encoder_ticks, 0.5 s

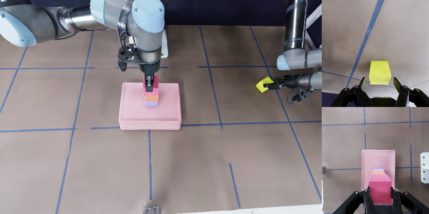R joints 39 -29 89 -113 115 152, 503 1 262, 0 -1 -100, -100 4 0, 55. L joints -68 -93 -77 -76 -155 -18, 375 711 58, -51 -25 -82, 45 -89 0, 88. Camera 857 1 807, -41 7 -91, 6 100 5
2486,1723,3055,761,3356,3783,55,1271,990,1167,1182,286,1839,88

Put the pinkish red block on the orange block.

2484,1721,3054,766,3354,3785,87,1283,986,1196,1134,280,1812,87
